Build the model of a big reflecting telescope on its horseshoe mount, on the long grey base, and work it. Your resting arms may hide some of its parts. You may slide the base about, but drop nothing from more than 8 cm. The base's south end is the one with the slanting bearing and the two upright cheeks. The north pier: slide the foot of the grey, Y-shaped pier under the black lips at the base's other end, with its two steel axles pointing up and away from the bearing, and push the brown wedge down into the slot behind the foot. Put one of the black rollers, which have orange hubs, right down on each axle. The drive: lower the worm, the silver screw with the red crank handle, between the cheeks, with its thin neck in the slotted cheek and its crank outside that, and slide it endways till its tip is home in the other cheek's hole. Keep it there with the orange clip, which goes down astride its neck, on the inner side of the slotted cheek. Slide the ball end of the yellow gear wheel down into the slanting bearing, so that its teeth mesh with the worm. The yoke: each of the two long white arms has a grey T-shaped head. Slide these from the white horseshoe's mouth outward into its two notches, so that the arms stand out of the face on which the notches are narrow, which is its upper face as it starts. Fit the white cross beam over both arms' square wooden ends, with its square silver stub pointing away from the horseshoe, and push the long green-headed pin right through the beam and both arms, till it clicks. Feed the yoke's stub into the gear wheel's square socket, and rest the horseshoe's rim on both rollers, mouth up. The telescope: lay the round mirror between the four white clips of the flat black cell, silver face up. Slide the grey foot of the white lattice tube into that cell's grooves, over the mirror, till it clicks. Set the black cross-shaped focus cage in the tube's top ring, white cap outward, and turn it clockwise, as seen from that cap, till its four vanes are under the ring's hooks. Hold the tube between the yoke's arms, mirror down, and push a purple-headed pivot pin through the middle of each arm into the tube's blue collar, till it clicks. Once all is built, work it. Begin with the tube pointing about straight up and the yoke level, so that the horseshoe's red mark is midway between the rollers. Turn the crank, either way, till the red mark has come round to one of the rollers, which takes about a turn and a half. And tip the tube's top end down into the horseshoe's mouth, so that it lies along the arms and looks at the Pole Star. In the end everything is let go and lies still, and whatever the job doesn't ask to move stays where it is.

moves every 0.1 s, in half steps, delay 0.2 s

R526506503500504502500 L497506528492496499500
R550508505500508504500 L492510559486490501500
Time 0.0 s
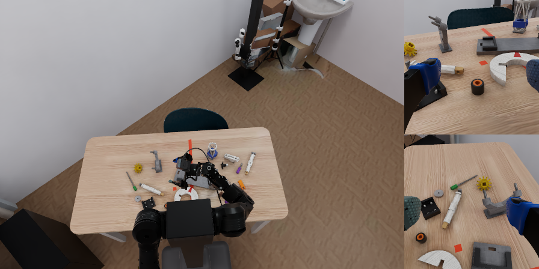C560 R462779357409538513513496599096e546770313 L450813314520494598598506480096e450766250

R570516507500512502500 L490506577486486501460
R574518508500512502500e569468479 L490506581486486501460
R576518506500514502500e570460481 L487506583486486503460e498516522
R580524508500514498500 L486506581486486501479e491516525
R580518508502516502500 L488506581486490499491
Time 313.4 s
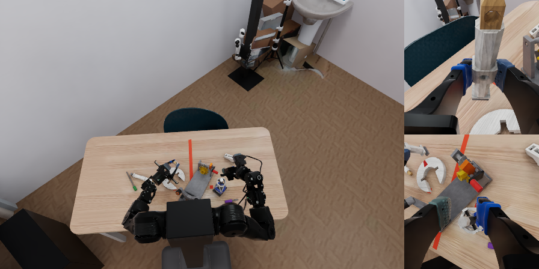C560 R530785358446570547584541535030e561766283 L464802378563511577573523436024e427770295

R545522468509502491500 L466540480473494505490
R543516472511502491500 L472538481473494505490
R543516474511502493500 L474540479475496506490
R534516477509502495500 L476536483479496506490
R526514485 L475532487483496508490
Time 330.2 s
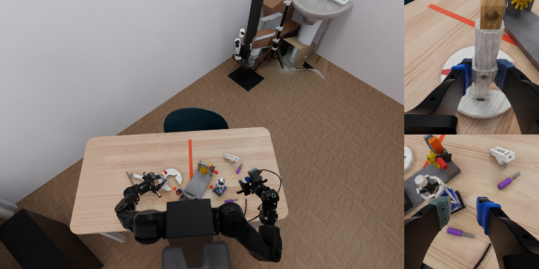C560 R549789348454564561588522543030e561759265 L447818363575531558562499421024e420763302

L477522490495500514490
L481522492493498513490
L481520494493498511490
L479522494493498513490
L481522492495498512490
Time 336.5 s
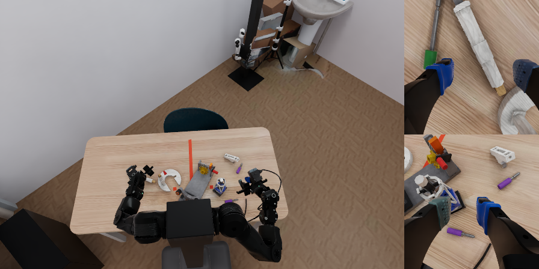C560 R549789348454564561588522543030e561759265 L416826366480593532572491569067e420765297

L499506492489502507500
L495506489492498501500
L497508486492496497500
L496508483490496497500
L495508485492496499500
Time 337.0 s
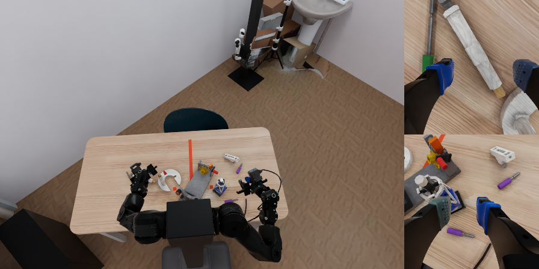C560 R549789348454564561588522543030e561759265 L417826368475592531575498566067e423766300

L493508485492496499500
L495510485492496497500
L495508485492496497500
L495508485492496497500
L495508485492496499500
L493508485492496499500
L495508485492496497500
L495508485492496497500
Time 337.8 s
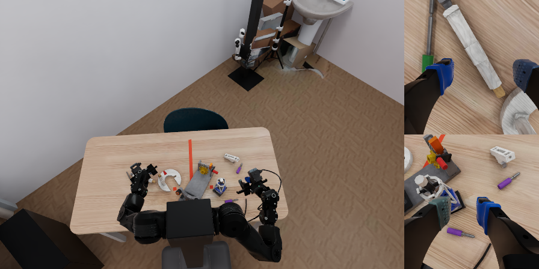C560 R549789348454564561588522543030e561759265 L417826368475592531575498566067e423766300

L495508485492496497500
L489524485490494497500
L484536484488492495500
L487530489490494495500
L492520497494496497500
L494520499
L494522497494496497500
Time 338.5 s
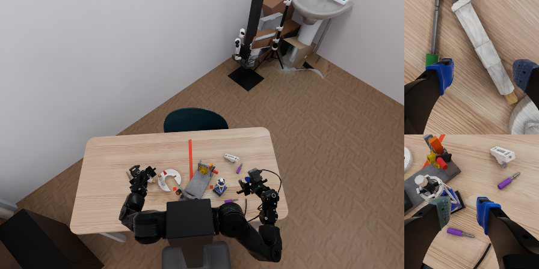C560 R549789348454564561588522543030e561759265 L415831366476593526574500568067e425767301

L496516496494496497500e519508508
L496512498e519508506
L500518496
L499522492494498497500
L496518496
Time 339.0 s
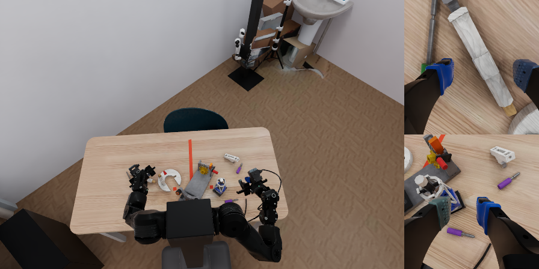C560 R549789348454564561588522543030e561759265 L414835367476594526573499568067e428768304

L496508498
L498504496
L499504494496498498460
L499504494496498498460
L497504492496498498460
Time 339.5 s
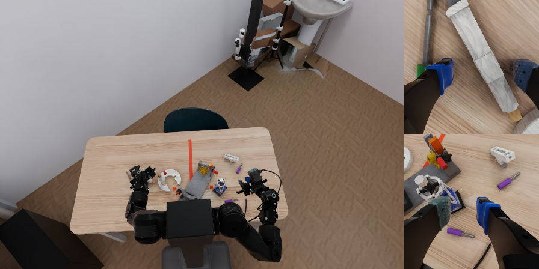C560 R549789348454564561588522543030e561759265 L414836367476594526573499569055e429768305

L497502494496498500465
L497502494496498500477
L499504492496498500481
L499504492496500500481
L499504492496500498481
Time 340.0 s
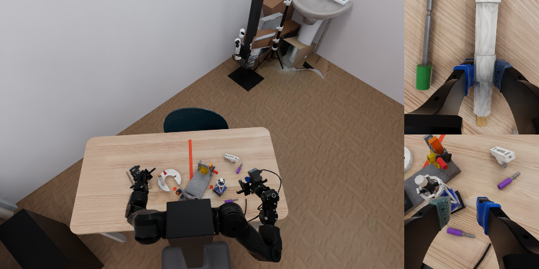C560 R549789348454564561588522543030e561759265 L414836367477594526573499569020e429768305

L497504490
L497504490494498499490
L497504492494498499490
L497504492
L497504492
L497504492
L497504492
L497504492
L499502492
L499502492
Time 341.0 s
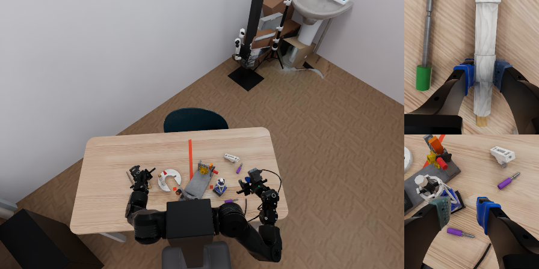C560 R549789348454564561588522543030e561759265 L413836367477594526573499569020e429768305

L499504492
L497504492
L497504492
L499502494
L499502494
L499502494
L499502494
R486500499510498497500 L499482494
R472502497519494494500 L499462494
R456504494529490495500 L494448495
R454504495535490494500e473504473 L489448491500502500490
